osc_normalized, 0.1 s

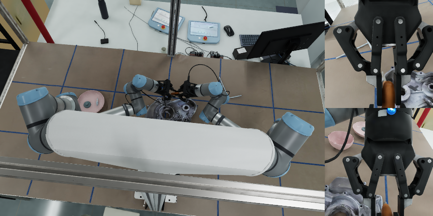R 518 -74 222, 19 71 -68, 97 -1 26, 20. L 525 -55 202, 16 -71 -68, -97 3 -25, 40. Camera -261 -24 1645, 42 2 -91, 10 -100 2

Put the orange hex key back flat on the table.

[-0.002, 0.001, -0.001, 0.000, 0.000, 0.000, 1.00, -0.010, 0.037, 0.030, 0.000, 0.000, 0.000, 0.09]
